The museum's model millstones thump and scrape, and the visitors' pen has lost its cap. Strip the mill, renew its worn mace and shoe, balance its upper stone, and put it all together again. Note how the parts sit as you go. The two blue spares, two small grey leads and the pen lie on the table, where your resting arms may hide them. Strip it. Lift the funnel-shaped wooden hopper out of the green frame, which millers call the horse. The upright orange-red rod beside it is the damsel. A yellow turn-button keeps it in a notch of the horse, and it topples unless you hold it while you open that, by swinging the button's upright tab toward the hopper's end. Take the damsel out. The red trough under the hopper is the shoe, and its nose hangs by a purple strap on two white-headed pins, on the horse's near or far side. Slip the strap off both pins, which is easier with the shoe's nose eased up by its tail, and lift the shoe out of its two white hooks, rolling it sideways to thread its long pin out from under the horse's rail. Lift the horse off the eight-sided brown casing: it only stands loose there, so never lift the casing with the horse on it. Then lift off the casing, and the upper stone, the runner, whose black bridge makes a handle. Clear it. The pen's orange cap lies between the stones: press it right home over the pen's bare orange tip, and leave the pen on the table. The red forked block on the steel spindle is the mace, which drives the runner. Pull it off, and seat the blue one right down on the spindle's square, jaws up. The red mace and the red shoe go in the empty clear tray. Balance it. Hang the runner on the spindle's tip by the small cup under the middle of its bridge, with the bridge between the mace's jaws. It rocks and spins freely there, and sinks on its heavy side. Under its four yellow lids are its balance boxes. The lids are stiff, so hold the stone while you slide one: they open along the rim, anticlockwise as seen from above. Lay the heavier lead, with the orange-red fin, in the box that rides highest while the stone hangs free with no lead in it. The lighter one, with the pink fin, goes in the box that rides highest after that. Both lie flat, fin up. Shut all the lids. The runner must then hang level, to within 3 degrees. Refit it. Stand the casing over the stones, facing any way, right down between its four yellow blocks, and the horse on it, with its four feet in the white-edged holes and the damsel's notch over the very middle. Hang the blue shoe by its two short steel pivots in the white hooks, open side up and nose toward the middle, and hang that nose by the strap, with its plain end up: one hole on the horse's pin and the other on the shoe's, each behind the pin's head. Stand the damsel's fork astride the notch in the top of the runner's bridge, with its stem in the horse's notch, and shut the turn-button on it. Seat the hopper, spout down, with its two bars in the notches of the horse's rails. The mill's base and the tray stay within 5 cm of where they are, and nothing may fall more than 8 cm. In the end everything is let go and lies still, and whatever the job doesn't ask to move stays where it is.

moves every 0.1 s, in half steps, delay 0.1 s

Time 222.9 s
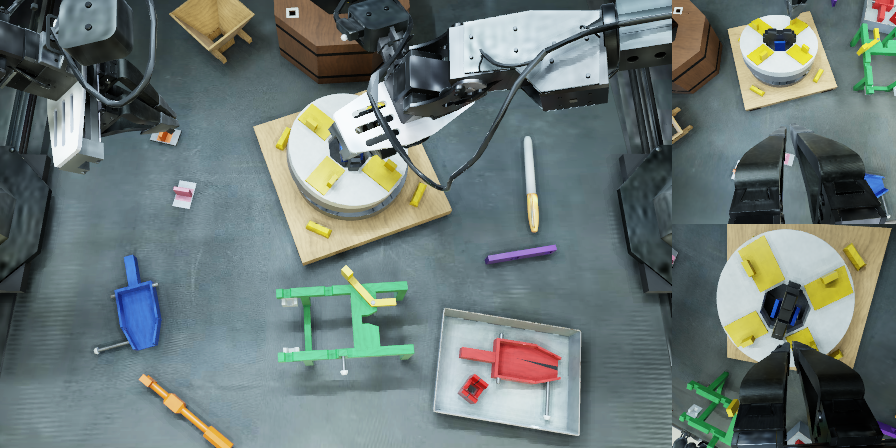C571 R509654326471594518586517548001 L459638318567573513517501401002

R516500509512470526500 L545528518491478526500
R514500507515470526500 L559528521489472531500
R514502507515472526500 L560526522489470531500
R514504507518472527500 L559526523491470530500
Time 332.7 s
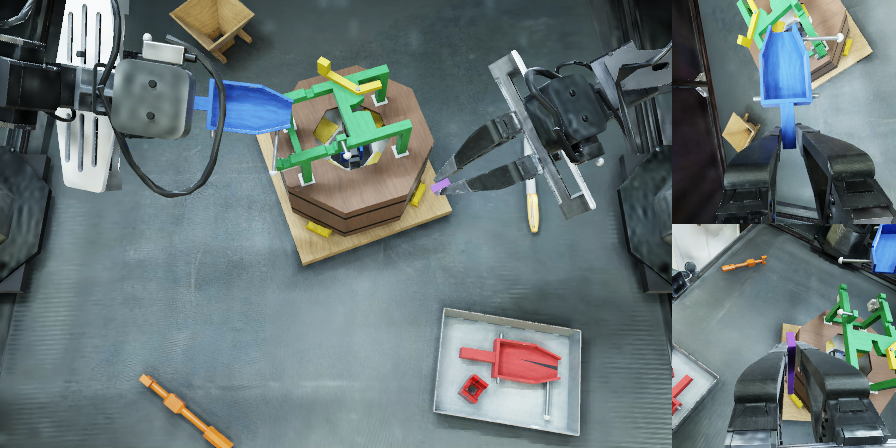C571 R523629303414545476462475589005 L464625319547578541493550413011

R472498509477496534495 L538510528524464496490
R473500511479498530495 L533518524523470499490
R478500507481498525495 L527518518519476499490
R489504505486500512495 L518520512517486503490
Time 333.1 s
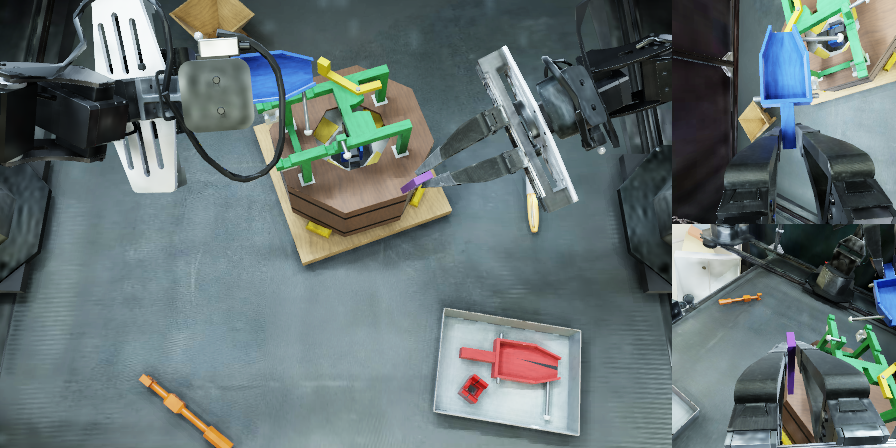C571 R519627304408524469463473589005 L469627324537571560513560421011

R496508505491502504495 L512522507514494507490
R498510504494502499495 L507520503514498507490
R499510503493502497495 L506520501513498506490
R499510503493502497495 L504522502512498507490
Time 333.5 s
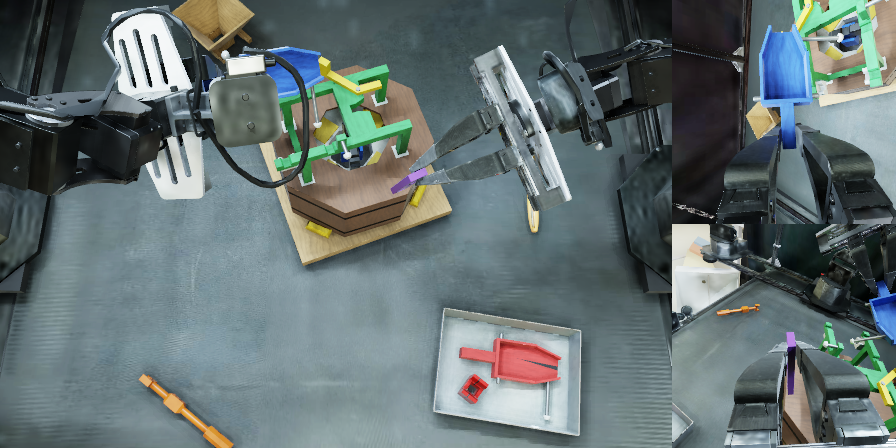C571 R518627304407519468464474589005 L471629326533567566515566426011

R499510503 L501526502513500508490
R501510502 L501524504511498509490
R501508502 L498518501509498506490
R501510502 L498512501505498504490
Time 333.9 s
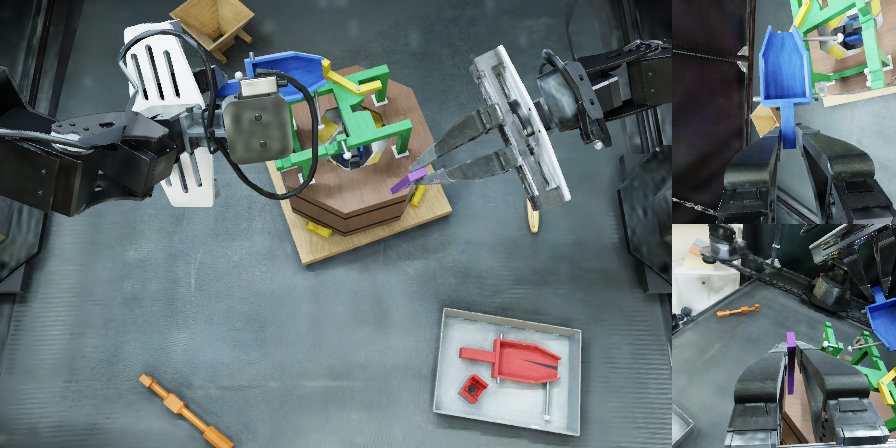C571 R518627304407518468464474590005 L472632327532564570513570430011

R499510503 L498508501
R498508501 L498510501
R500508500 L498510501
R500510500 L498508501
R499510503 L498508501
R500510500 L498510501
R500508500 L498510501
R500508500 L498510501
R500508500 L498508501
R500508500 L497510502
R500510500 L498510501
R500508500 L498508501
R499508503 L498510501
R501508502 L498510501
R500508500 L498508501
R501510502 L498510501
R500508500 L497508502
R501510502 L497510502
R500508500 L498508501
R500508500 L498510501
R501508502 L498508501
R501510502 L498510501
R499508503 L498508501
R500510500 L499518496503502505490
R500508500 L499528488503502508490
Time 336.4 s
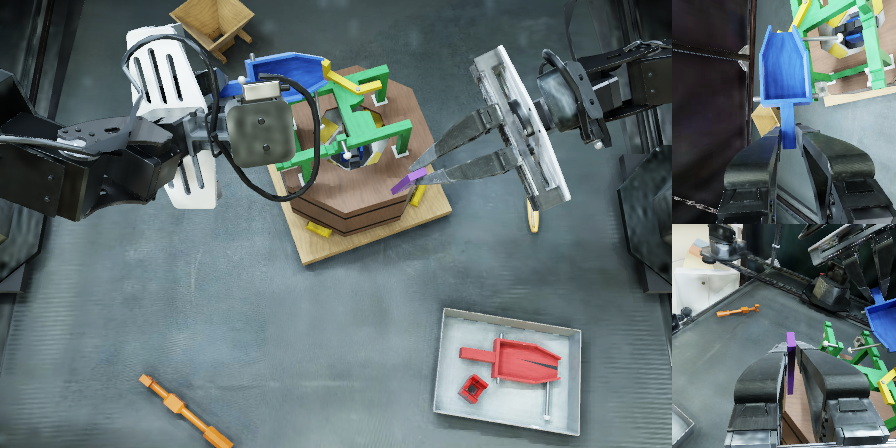C571 R518627304407518469465475590005 L472632327531564571513571430011

R500508500 L502532482498502508490
R500508500 L506528479496500505490
R500510500 L504522485495498503490
R500508500 L506520487491498501490
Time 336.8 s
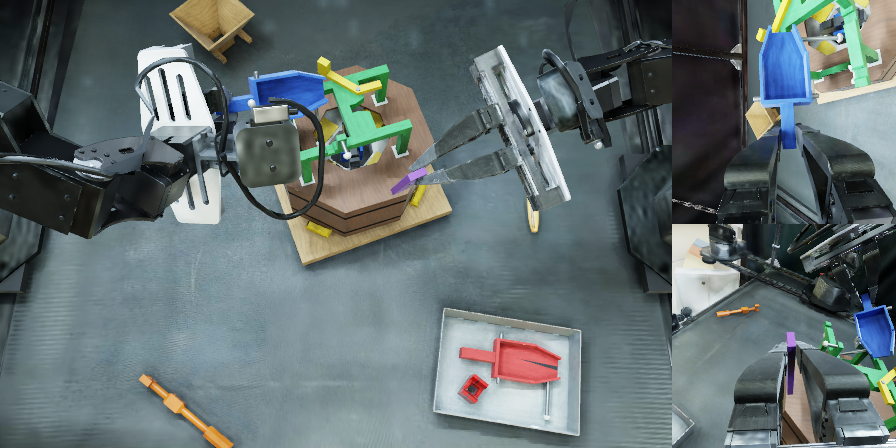C571 R518627304407518469465475590005 L472636324529565570510571430011

R500510500 L507518488487496502490
R500510500 L508516490487496502490
R501508502 L506512491479494502490
R500508500 L506510494472492502490
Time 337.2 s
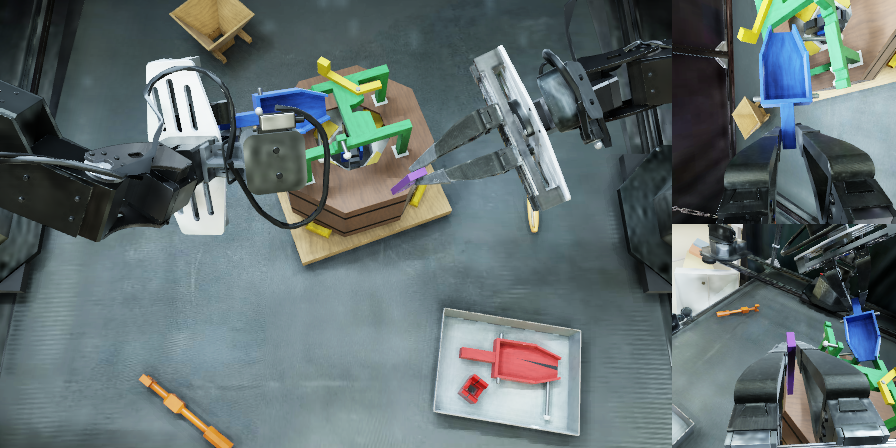C571 R518627304407518469465475590005 L472639321528571565510565425011

R500508500 L507508496468490499490
R500508500 L506508491466488499490
R500508500 L506502494477492498490
R501508502 L505498497489496498490
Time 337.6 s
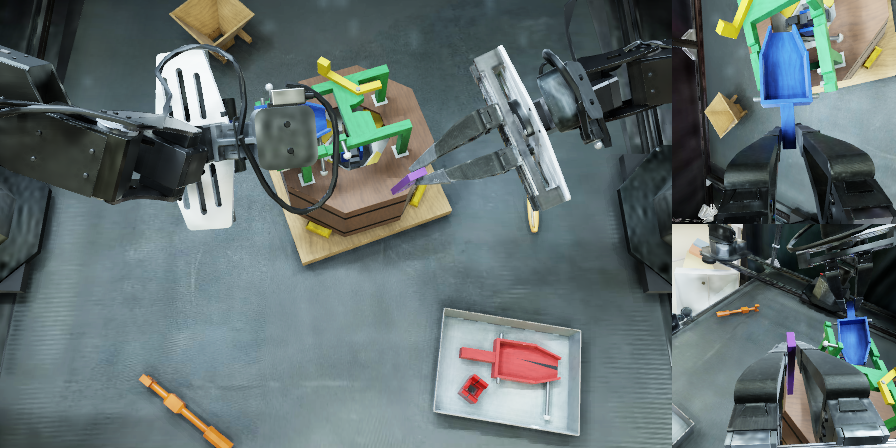C571 R518627304407518469465475590005 L473642319524581553513551415011

R500508500 L504494499
R499508503 L504492499
R501508502 L504494502
R501506502 L502496503
R500508500 L504494502
R498506501 L502494503
R500506500 L502496503
R500506500 L502496503
R501504502 L502496503
R500506500 L502494503
R500506500 L502496503
R500506500 L502494503
R500506500 L502496503
R501506502 L502494503
R500506500 L502496503
R500506500 L502496503
R500506500 L502494503
R501506502 L502496503
R500506500 L502496503
R501506502 L502496503
R500506500 L502494503
R500504500 L502494503
R502506499 L502494503
R483500499498498501495 L508496504489496495490
R467498501499498503495 L513498506479494494490
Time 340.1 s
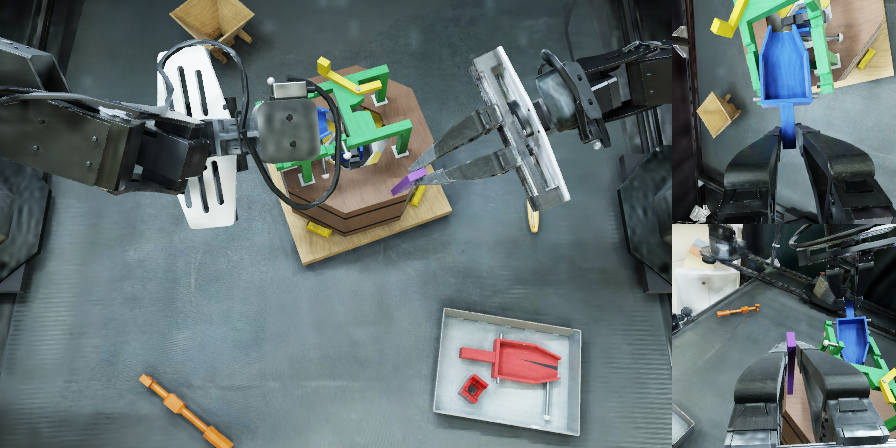C571 R518627304407519469465475590005 L473642318524583550514548414011

R457494500 L517502508474490493490
R456496498 L517506508474490493490
R457498497 L512512504476490492490
R459498496 L507516500478492488490
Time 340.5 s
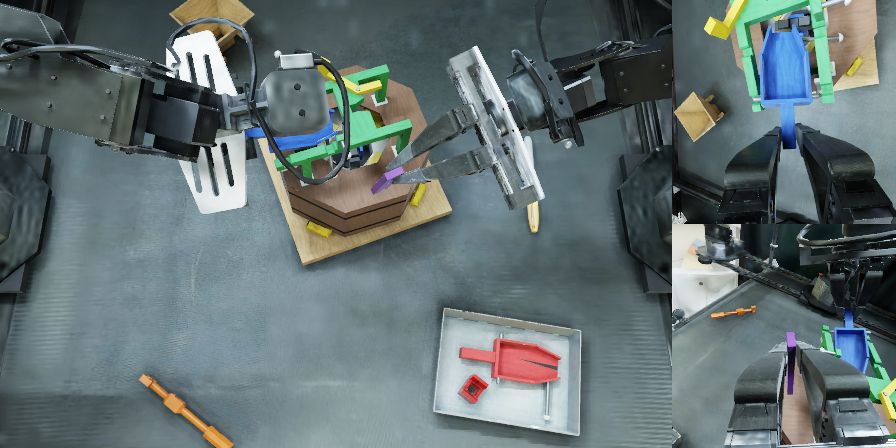C571 R512628305407518468464475590005 L475643318524589540520536409011

R470496498 L503512501484494491490
R474496505 L500508500487494492490
R477496508 L498508501489494491490
R477496508 L500508500488496489490
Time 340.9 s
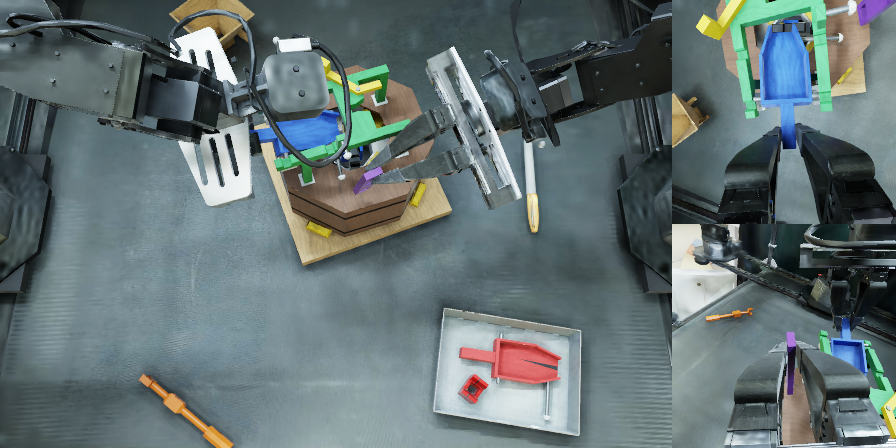C571 R507629305407518468464475590005 L477645317528590533525526407011

R484494508 L498506501490496492490
R488496508 L500508500489496491490
R493494507 L499508498486494486490
R494494506 L499508498482494483490
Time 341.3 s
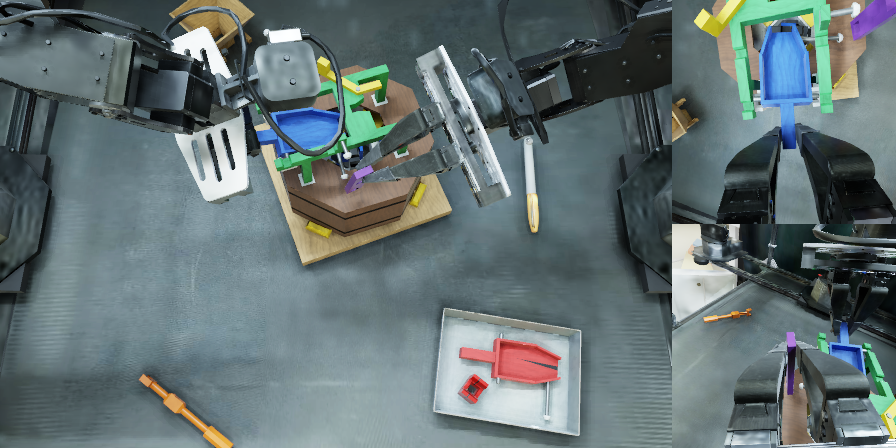C571 R505629306407518468464475590005 L477646317533590528528519406011

R493492504 L497508499481494482490
R495492503 L497510499482496481490
R493492504 L496510501485496481490
R495492503 L496506501489498488490
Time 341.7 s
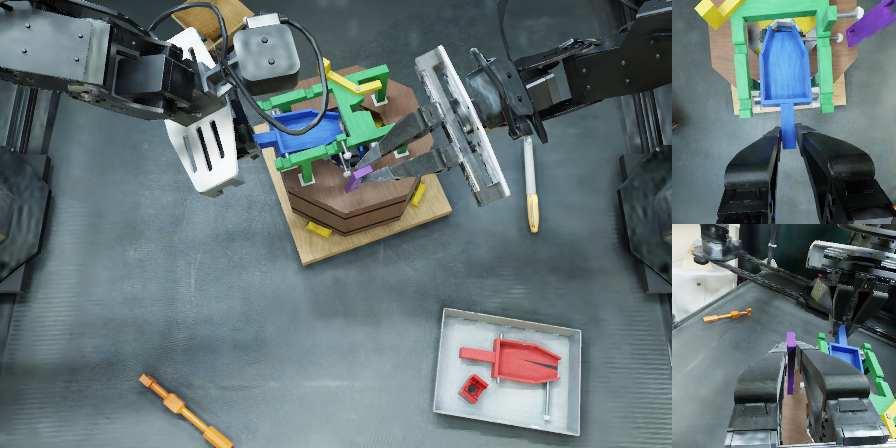C571 R505629306407518467464475590005 L478647316542589520532506405011

R495492503 L497504502494498494490
R495492503 L499504503
R495492503 L499504503
R495492503 L498504504
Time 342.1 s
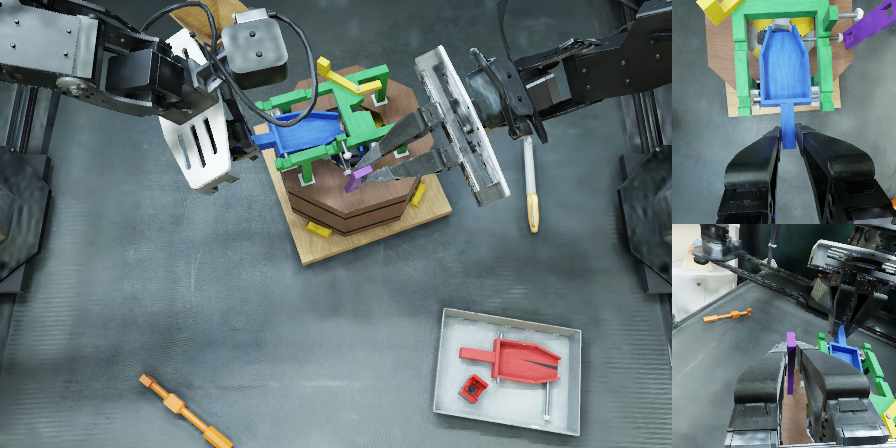C571 R505629306407518467464475590005 L478647316545588517533502406011

R496496505 L498502504
R496496505
R496496505 L499502503
R495496503 L498502504
R498496504
R497494502 L499502503
R497494502 L498502504
R496496505
R498494504
R497494502 L499502506
R498494504 L499502503
R498496504 L499502503
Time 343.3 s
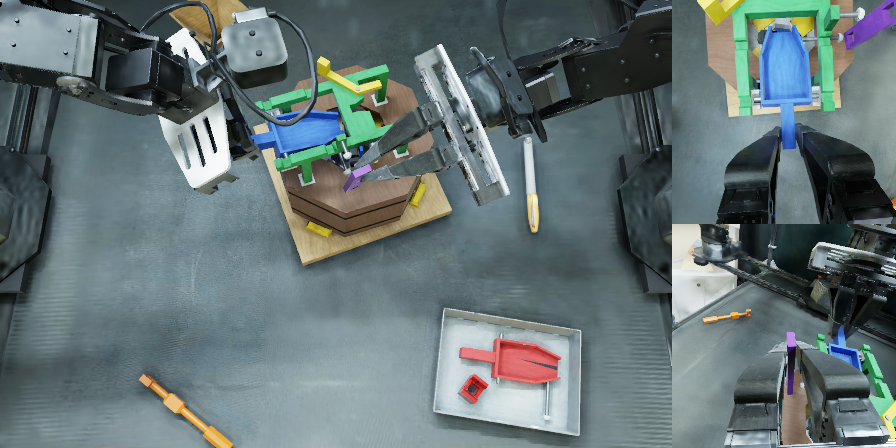C571 R505629306407518467464475590005 L478647316545588517533501406011

R498494504
R498496504
R497494502
R498494504
R498498504
R496496505
R498494504
R498496504
R496494508499504503495
R495496511501506502495 L500500500
R493496512501506502495
R495498511501504502495
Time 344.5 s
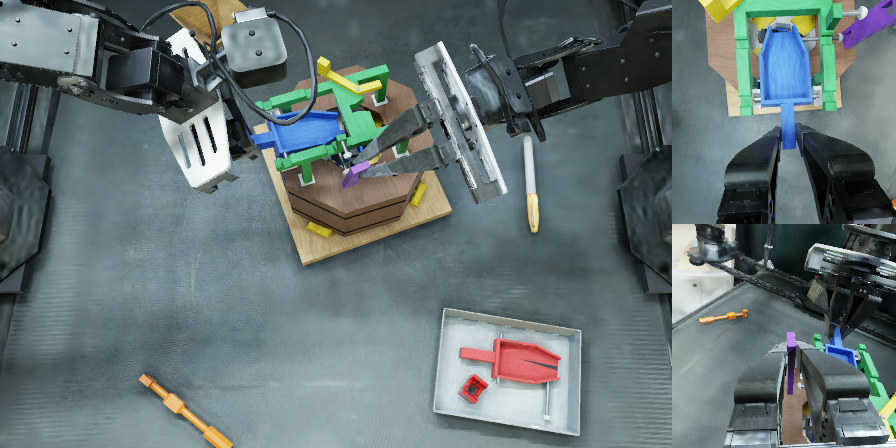C571 R505629307406518469466474590005 L478648316545588517533501406011

R494496506502504503495
R496496505
R499502503
R502506503502504499495
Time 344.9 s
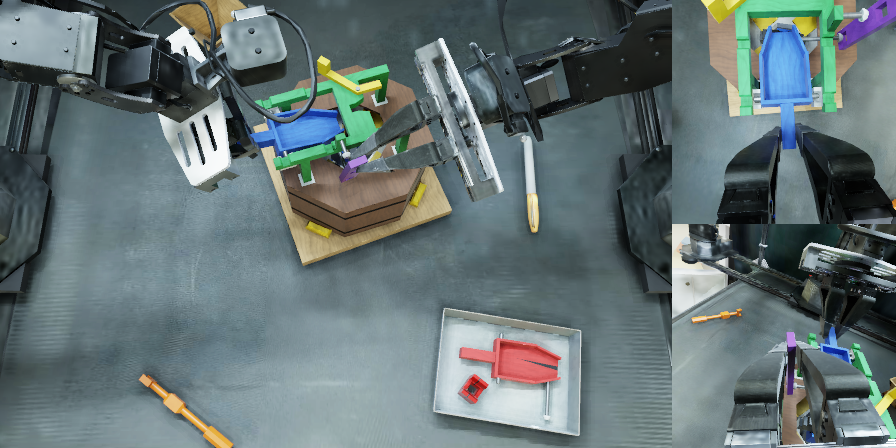C571 R504628308406517472468472591005 L478648316545588517534501406011

R503504501503504501495
R503504501
R503502498501500502495
R504502495503500501495 L503500501
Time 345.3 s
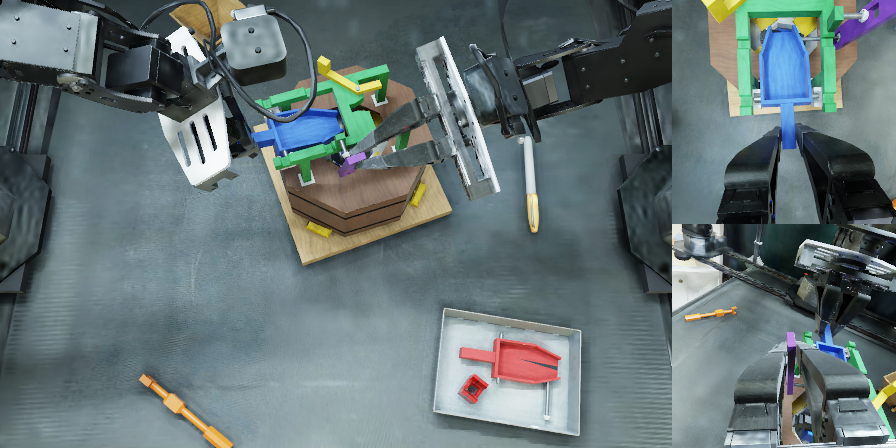C571 R504629309405517474470470591005 L478648317545588517534501406011

R504502492503500501495
R506506494504500499495 L502498499
R506506491 L501500497
R504504495503500501495 L499500498
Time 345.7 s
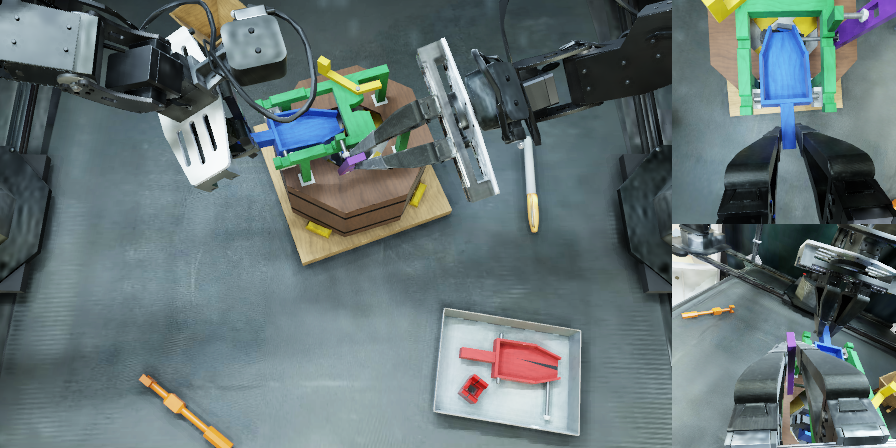C571 R504629309405517475470467590005 L478648317545588517534501406011

R505504497503502501495 L501500497
R505502497504502502495
R504502499506502501495 L503498498
R503504501506504501495
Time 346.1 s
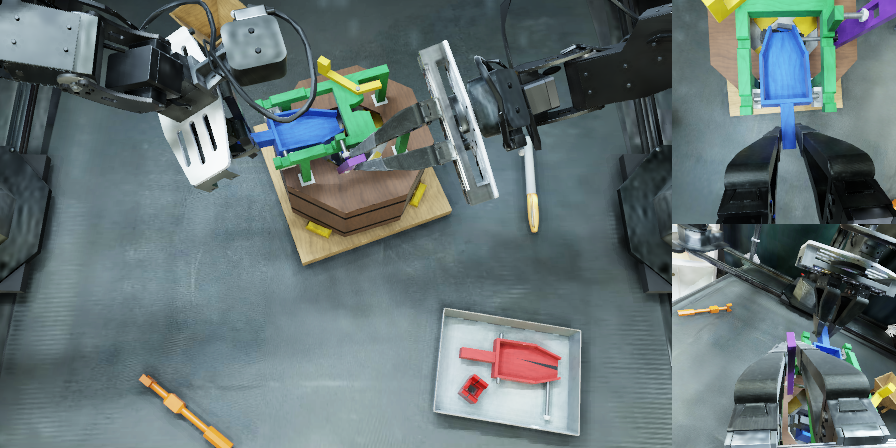C571 R504629309404517476471464589005 L478648317545588517534501406011

R506506501508504502495
R505508504508504502495
R504504502
R506504501
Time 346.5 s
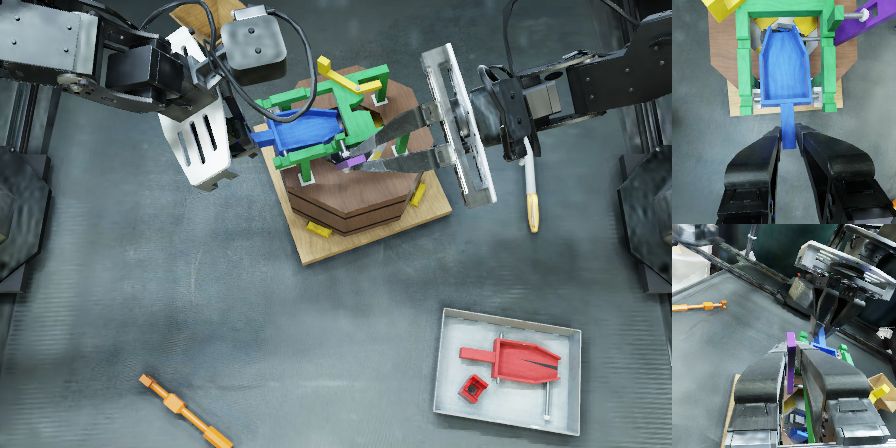C571 R504629309404517478473459587005 L477648317545588517534501406011

R504504502
R506504501
R504504499
R504502502
R504502502
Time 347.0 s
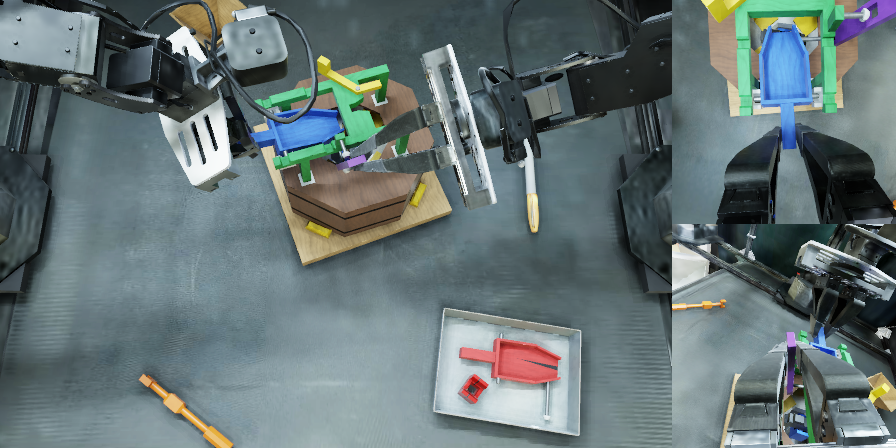C571 R504629309404517479474459587005 L478648317544588517534502406011

R503502501
hold
R503502501
R503502501
R503504501
R504504499
R504504502
R503502501
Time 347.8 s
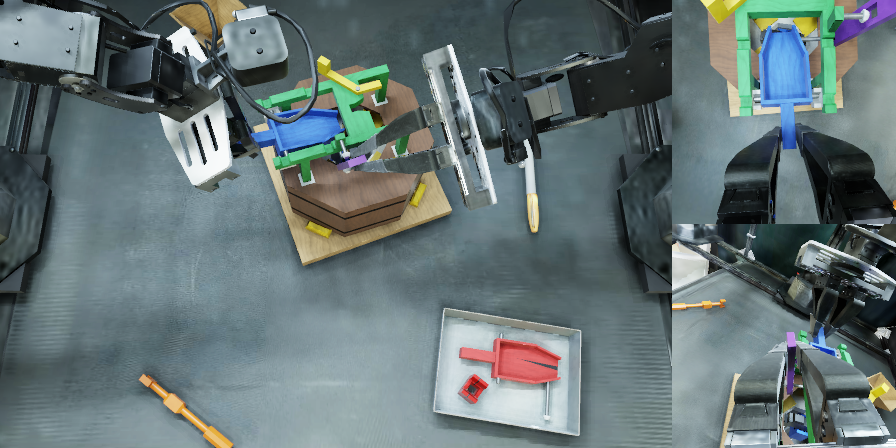C571 R504629309404517479474459587005 L478648317545588517534502406011

R503504501
hold
R503504501
hold
R503504501
R501504502
R501504502
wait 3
R495496503500502500495 L498506501
R491488504501502504495 L498512501
R488486503 L499512498
R488486503 L499510498
R487486506498502504495 L497510499500500500514
R487486513495504503495 L495510503501498502506
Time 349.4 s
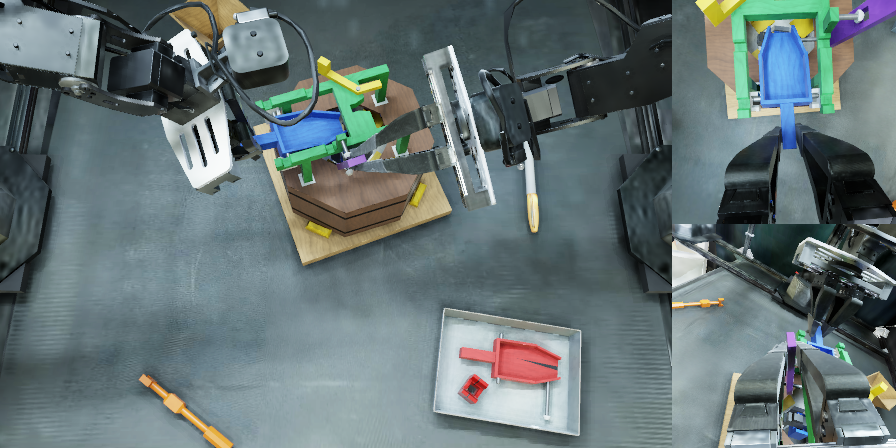C571 R504630309403517480475458587005 L478648316546587517533501406012

R487486513492504503495 L493510507
R488486515492506503495 L491510508
R489482512489504502495 L492510510
R489482512487504502495 L492510510
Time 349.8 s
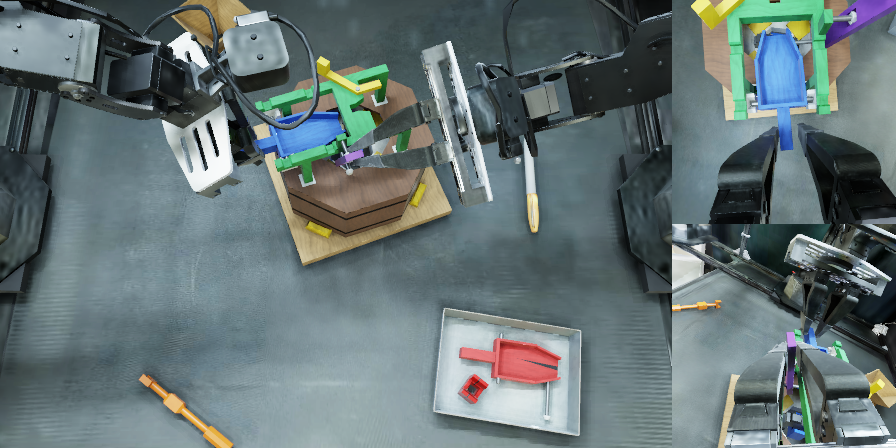C571 R503629310403516481476461589005 L479647315546587517533501405017

R488486511486502500495 L491512508
R487486509486500500495 L492510510
R488488508487500499495 L491510511
R491490508487500499495 L491510508
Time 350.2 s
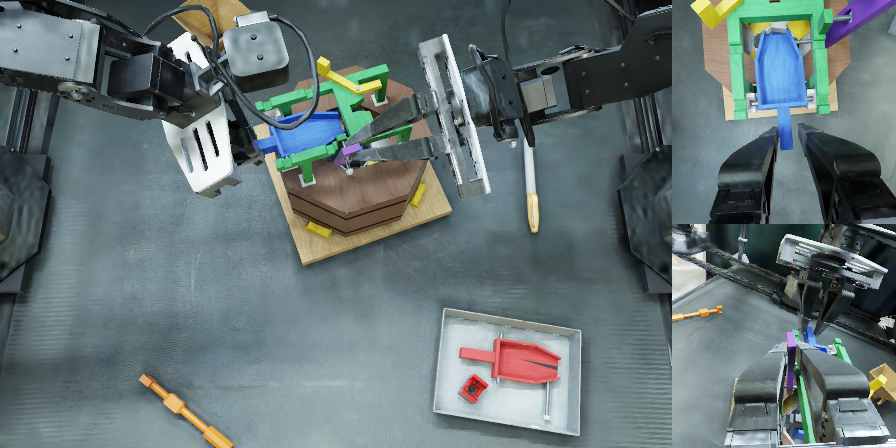C571 R502629312403516481477468592005 L479647315546587517533501406017

R492488510488502501495 L492510510
R493488512488502501495 L492512510
R491488511487502499495 L492512510
R487488513487502499495 L491512511
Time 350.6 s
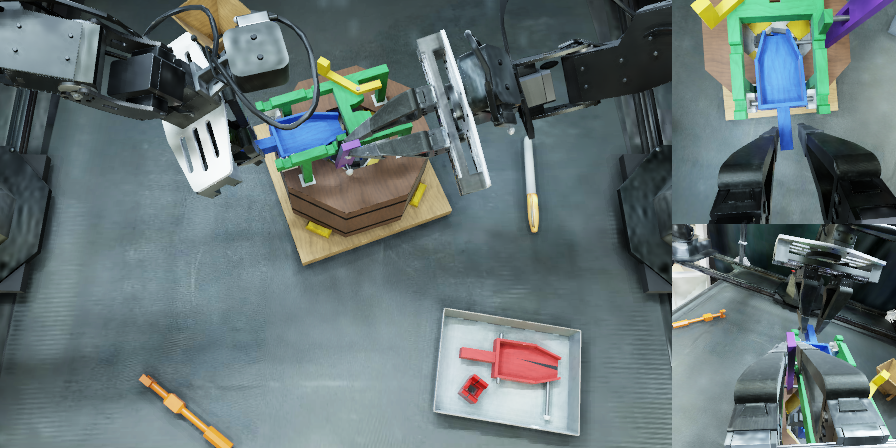C571 R502628313403517481477476594005 L479648315546587517533501406017

R486486514483504499495 L492510510
R486488514480504499495 L491512511
R488486511486502500495 L492512510
R487484513484502501495 L491512508
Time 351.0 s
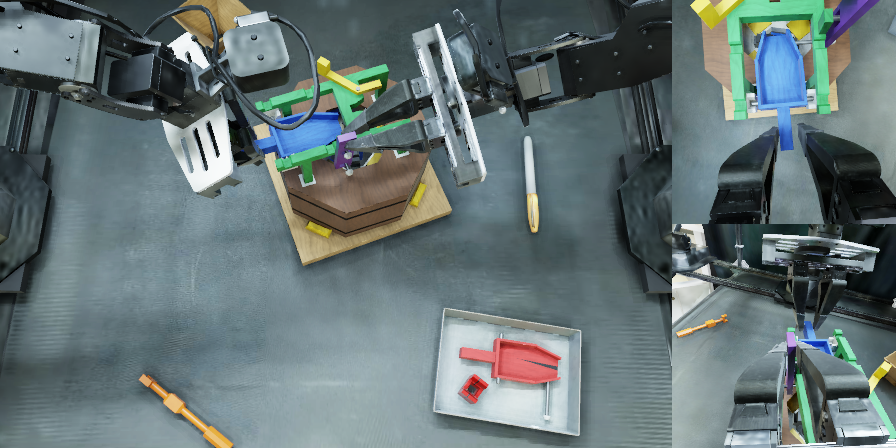C571 R501629315403518482479486597005 L479648315546587517533501406017

R487484513481502501495 L492510510
R489484512487502502495 L491512511
R491486508494500502495 L491512508
R490484507 L492510510
